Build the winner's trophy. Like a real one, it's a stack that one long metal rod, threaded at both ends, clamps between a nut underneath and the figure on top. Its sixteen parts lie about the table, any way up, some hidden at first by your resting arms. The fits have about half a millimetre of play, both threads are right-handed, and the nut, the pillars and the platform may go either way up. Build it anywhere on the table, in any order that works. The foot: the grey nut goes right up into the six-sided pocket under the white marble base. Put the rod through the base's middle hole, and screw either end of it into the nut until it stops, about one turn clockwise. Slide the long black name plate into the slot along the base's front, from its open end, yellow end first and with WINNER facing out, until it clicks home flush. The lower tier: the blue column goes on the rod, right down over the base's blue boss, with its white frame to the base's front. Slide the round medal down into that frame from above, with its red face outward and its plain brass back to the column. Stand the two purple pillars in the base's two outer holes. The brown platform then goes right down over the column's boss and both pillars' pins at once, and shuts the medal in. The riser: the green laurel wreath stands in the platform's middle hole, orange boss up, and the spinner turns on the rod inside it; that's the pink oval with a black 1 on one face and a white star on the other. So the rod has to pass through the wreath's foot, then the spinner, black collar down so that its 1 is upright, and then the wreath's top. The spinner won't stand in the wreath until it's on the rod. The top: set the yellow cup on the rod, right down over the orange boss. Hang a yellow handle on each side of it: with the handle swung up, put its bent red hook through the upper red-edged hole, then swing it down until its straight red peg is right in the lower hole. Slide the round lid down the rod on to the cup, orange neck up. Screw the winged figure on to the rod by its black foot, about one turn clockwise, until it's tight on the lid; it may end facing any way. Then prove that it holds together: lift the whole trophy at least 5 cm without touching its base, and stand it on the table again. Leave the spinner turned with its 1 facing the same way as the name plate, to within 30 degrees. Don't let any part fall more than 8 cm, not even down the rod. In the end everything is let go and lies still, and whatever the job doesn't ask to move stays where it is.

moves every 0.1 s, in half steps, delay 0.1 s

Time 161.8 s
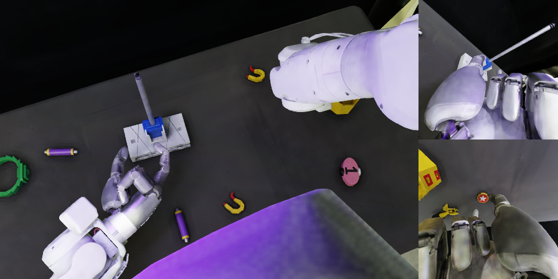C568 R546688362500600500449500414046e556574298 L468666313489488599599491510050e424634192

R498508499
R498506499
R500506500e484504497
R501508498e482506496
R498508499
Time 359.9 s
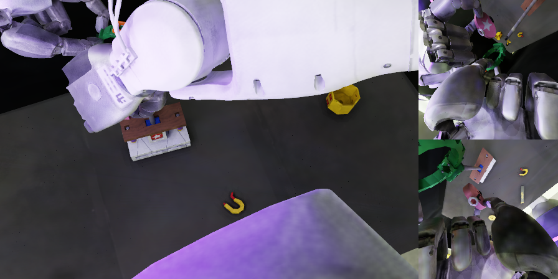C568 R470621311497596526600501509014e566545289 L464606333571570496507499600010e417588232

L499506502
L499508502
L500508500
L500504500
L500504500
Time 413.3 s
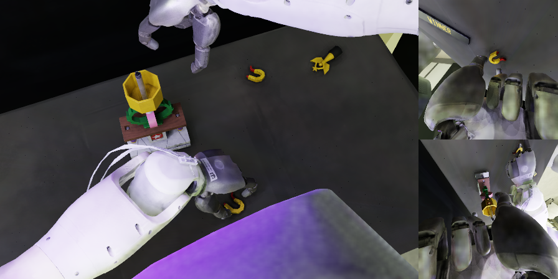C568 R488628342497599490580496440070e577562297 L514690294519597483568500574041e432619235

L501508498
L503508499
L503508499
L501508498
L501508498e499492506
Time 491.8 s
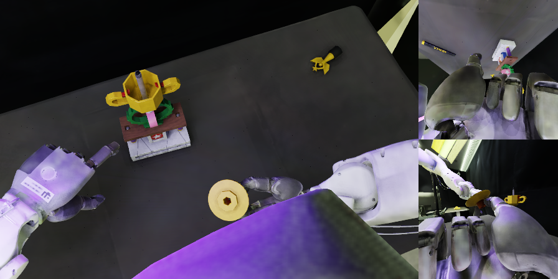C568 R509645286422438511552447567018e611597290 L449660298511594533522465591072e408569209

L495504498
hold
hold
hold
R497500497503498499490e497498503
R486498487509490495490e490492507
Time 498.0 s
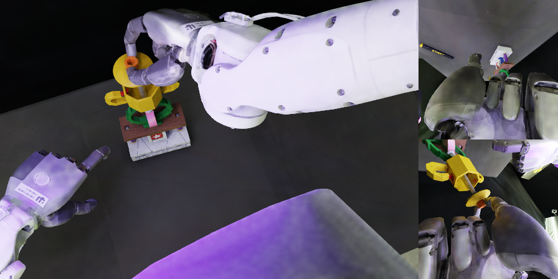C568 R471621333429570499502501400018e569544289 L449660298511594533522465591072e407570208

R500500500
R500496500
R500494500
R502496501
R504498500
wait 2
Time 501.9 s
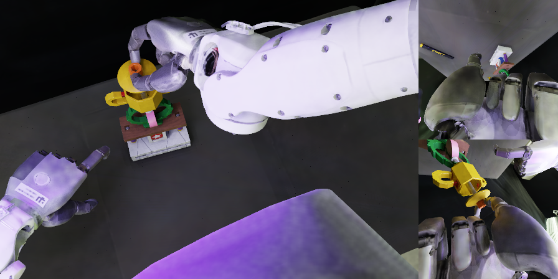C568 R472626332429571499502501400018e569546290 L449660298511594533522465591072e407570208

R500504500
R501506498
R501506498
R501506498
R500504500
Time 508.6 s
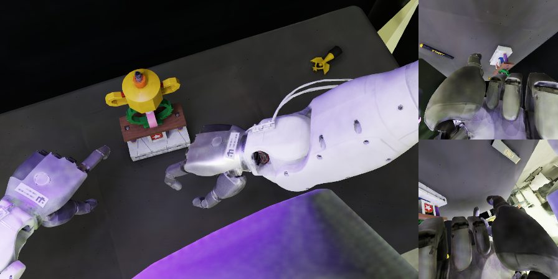C568 R494669289465585461581507441031e580569299 L449660298511594533522465591072e407570208

R549574436500466491500e500550509
R545562444499470493500e502542505
R539550454498476495500e501534503
R531536466500482496500e501524503
R518520480499488497500e502514501
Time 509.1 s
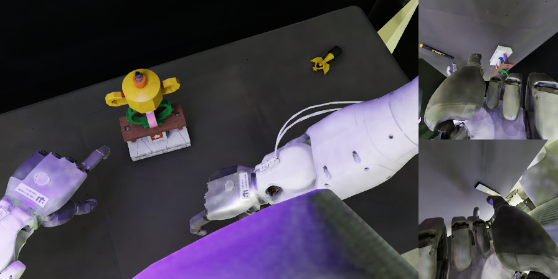C568 R504684276480587454593501463031e580579301 L449660298511594533522465591072e407570208

R508508493e502506501
hold
hold
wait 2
R499506497
R496512494
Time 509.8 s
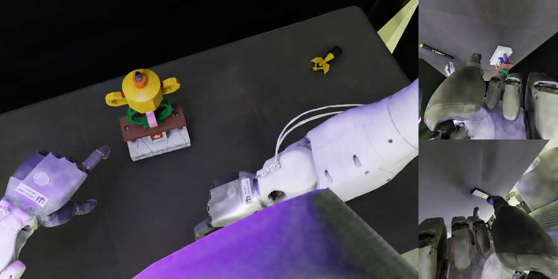C568 R505686275482586453594501465031e579581301 L449660298511594533522465591072e407570208

R494514493
R497510497
R497508497
R498510495
R498510495
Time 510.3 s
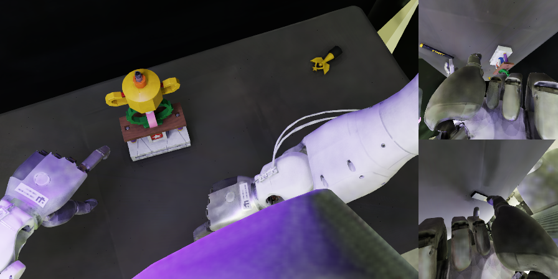C568 R505689273482586453594501465031e578584301 L449660298511594533522465591072e407570208

R497508497
R497508497
R497504497
R497504497
R497506497
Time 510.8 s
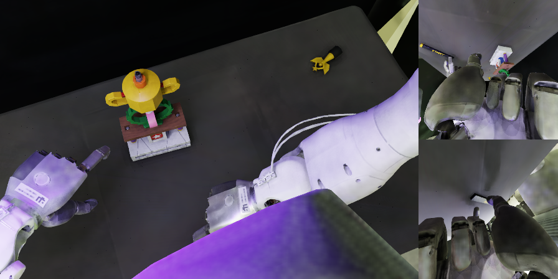C568 R504690272482586453594501465031e577585301 L449660298511594533522465591072e407570208

R497506497
R499506497
R499506497
R497506497
R497506497
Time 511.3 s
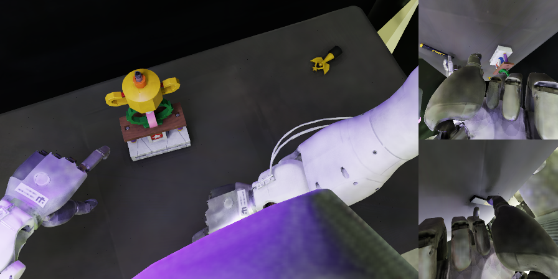C568 R504692271482586453594501465031e576587302 L449660298511594533522465591072e407570208

R496504498
R496504498
R499506497
R499506497
R499502497
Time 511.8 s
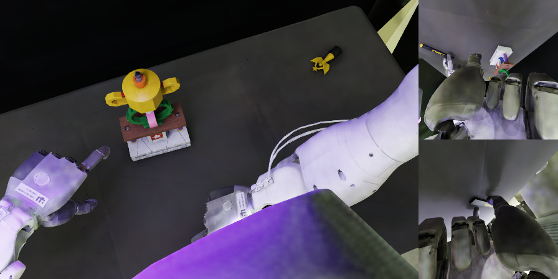C568 R504694271482586453594501465031e575588301 L449660298511594533522465591072e407570208

R498500499502502501491
R498500499502502501491
hold
hold
hold
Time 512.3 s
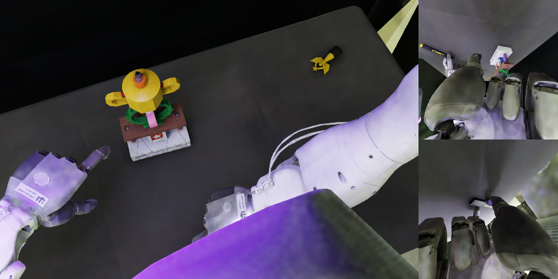C568 R503694270481587454593501464024e575588301 L449660298511594533522465591072e407570208

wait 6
R500502500
hold
R500502500
R500502500
R500502500
R500504500
hold
R500502500
R500500500
hold
R502498501
hold
hold
R500500500500500500477
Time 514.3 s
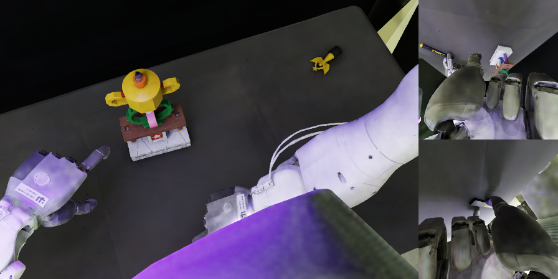C568 R504694270481587454593501464019e575588301 L449660298511594533522465591072e407570208

R500500500500500500477
R502500501500500500488
R502500501500500500488
R500500500500500500488
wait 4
R500478500
R500456500
R499446502
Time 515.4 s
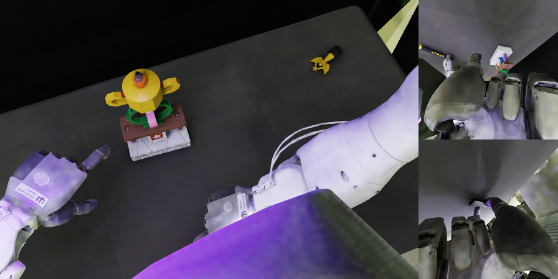C568 R504688270481587454594501465015e577584301 L449660298511594533522465591072e407570208

R500442500
R499466502
R501492503
hold
hold
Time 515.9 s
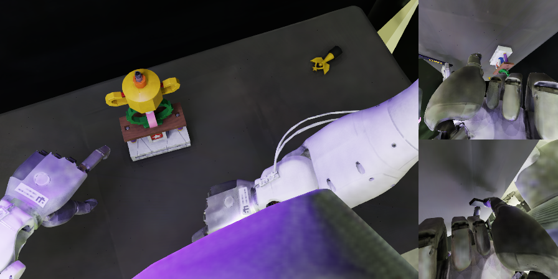C568 R504682270481587454593501464015e578579301 L449660298511594533522465591072e407570208

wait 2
R468498532514498508490e487502500
R393484596544498529490e460510501
R334454629562498548490e440516501
R361446593547498541490e450514499
R440474534518500519490e477506498
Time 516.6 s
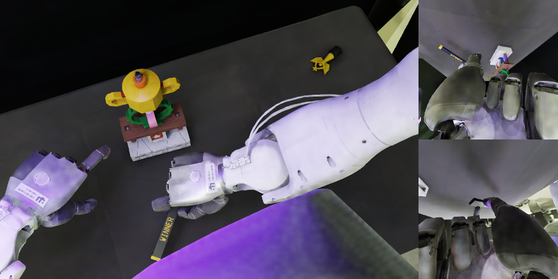C568 R477675292457589485588538473015e571581301 L449660298511594533522465591072e407570208

R489496504
hold
hold
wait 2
L499500502499498497500e500502500
L498504504495494496500e499506502
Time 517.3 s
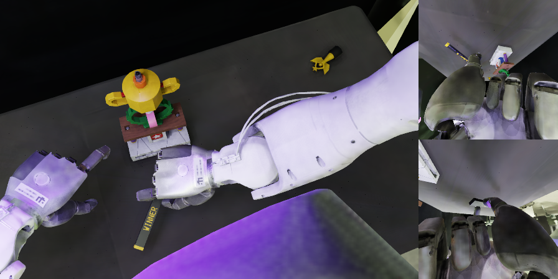C568 R476674292456589486588539473015e569582301 L449660298511594533520466592072e407571208

L496510505493486492500e498510504
L494514508489478486500e498516504
L491520509485472484500e497522503
L491526505480468480500e497526503
L493530501476466476500e497528503
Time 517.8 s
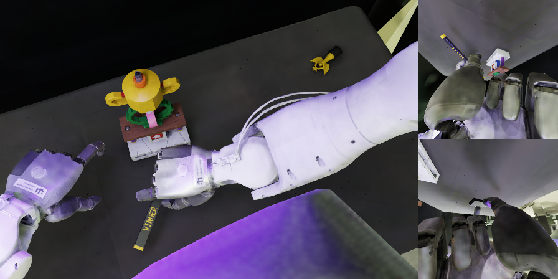C568 R476674292456589486588539473015e569582301 L447665300518596523493478597072e407576209

L495534498473462472500e497532503
L499538493469460471500e497534501
L504540486467460467500e497536501
L511540481464460464500e498536499
L515538476463462461500e500538496
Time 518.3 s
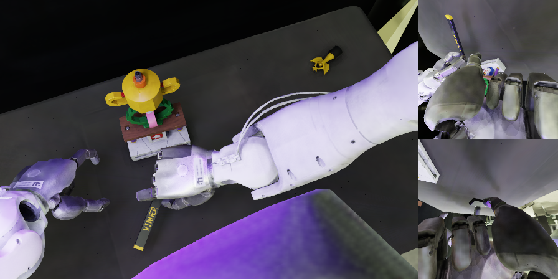C568 R476674292456589486588539473015e569582301 L448674297539592506459511591072e406583209

L521532472462464458500e499538493
L527526470460466458500e500538491
L532520473463468457500e500536491
L534512474465472456500e502534490
L533504476467476456500e501530489
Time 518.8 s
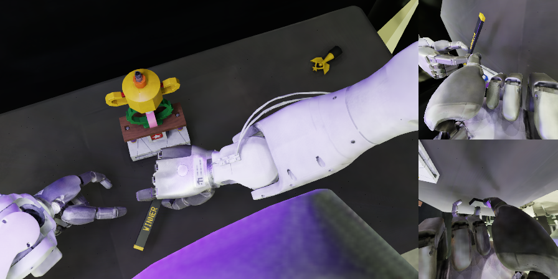C568 R476674292456589486588539473015e569582301 L456680290575566494451562561072e406593207

L531496479471478458500e501528489
L530492483474480462500e501524487
L525488487478484466500e502522490
L519486491484486468500e502518490
L514488493487490475500e501514492
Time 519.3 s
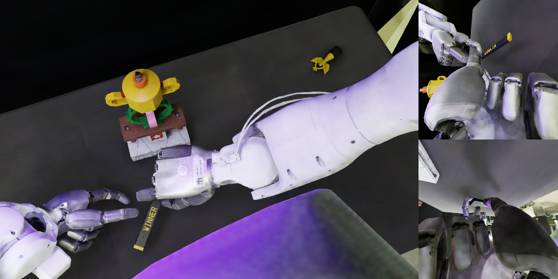C568 R476674292456589486588539473015e569582301 L463677286592539496466585541072e406598205

L511490496490492482500e501512494
L505494498494496489500e502506496
Le501502498
hold
hold
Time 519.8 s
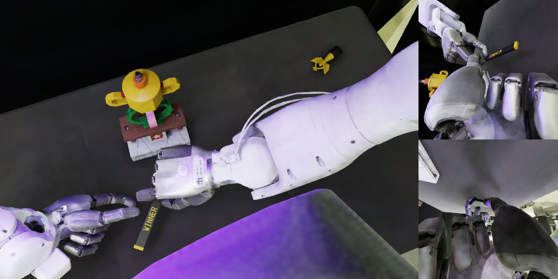C568 R476674292456589486588539473015e569582301 L464676286595531497472589536072e407600203

hold
hold
L508502501500498500460
L513504500500498500460
L510502498500500500472
L509502500498498499492
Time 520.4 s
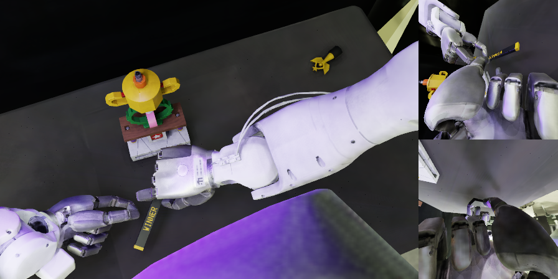C568 R476674292456589486588539473015e569582301 L465676286595531498472589535027e407601204

L511504501
L512504499
L510504498e499490511
L509504500e500488513
L509500504
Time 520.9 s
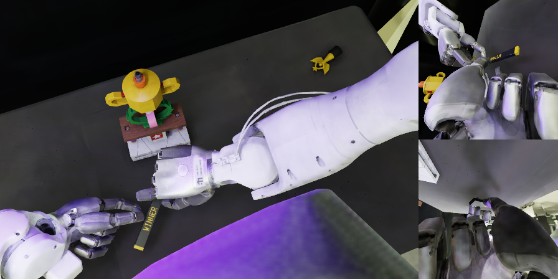C568 R476674292456589486588539473015e569582301 L468677285595530498472590534022e407600205

L508502501
L507502499
L507502499
L506502501
L506502501
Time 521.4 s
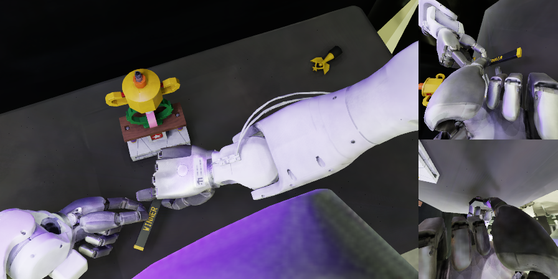C568 R476674292456589486588539473015e569582301 L470678286595530498472590534022e407600206

L507502499
L507502499
L507504499e501490512
L506502501e501488512
L505498502
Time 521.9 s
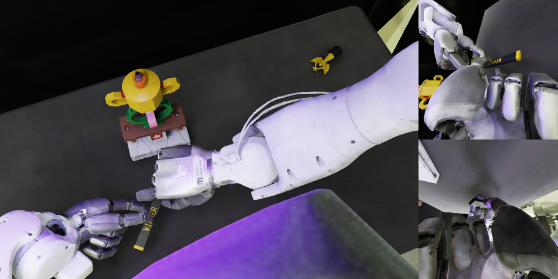C568 R476674292456589486588539473015e569582301 L472678285595530498472590534022e407599208

L506502501
L506502501
L504502500500498500479
L502502501500498500479
hold
